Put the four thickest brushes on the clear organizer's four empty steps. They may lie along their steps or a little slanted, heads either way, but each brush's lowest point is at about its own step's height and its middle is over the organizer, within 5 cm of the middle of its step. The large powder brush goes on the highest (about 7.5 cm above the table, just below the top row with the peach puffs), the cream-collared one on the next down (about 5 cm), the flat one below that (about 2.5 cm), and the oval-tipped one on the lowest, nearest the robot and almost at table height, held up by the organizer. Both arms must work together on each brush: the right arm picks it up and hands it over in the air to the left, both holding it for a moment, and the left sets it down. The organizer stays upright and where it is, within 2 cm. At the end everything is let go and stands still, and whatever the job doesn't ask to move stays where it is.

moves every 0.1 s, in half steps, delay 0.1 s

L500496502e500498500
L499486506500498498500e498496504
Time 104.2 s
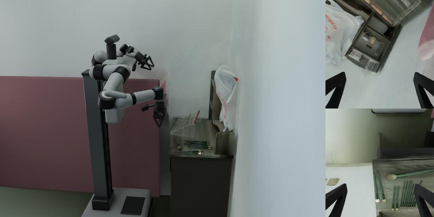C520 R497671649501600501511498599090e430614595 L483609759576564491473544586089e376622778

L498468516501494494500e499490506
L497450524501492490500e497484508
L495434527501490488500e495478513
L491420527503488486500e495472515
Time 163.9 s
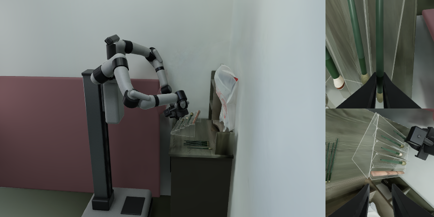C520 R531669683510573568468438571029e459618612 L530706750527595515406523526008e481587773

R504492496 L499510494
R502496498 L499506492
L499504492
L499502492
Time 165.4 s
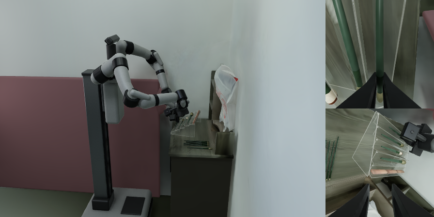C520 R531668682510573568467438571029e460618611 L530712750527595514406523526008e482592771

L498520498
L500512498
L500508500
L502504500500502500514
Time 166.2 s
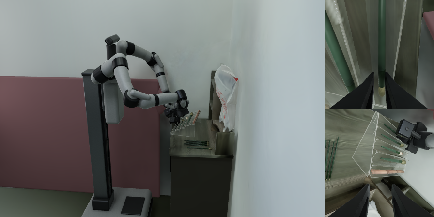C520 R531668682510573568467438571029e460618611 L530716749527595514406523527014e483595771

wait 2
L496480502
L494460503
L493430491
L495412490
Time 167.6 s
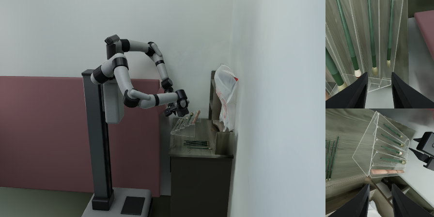C520 R531668682510573568467438571029e460618611 L529693742520597515405516528031e480577770

L492502503
L496500500
hold
hold
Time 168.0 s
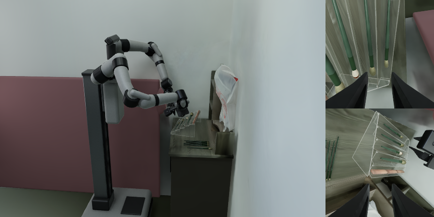C520 R531668682510573568467438571029e460618611 L528693742520597516405515528031e480577770

hold
hold
hold
hold
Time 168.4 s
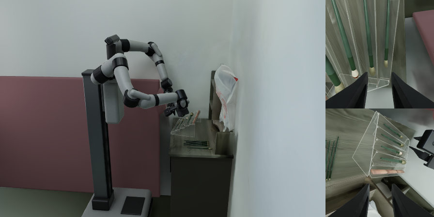C520 R531668682510573568467438571029e460618611 L528693742520597516405515527031e480577770

hold
hold
hold
hold
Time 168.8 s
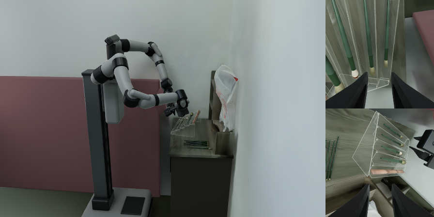C520 R531668682510573568467438571029e460618611 L528693742520597516405515527031e480577770

hold
hold
hold
hold
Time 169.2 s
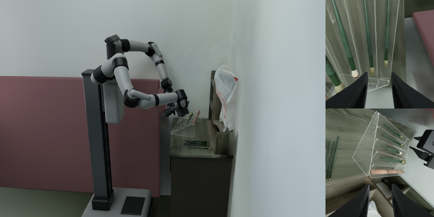C520 R531668682510573568467438571029e460618611 L528693742520597516405515527031e480577770

done
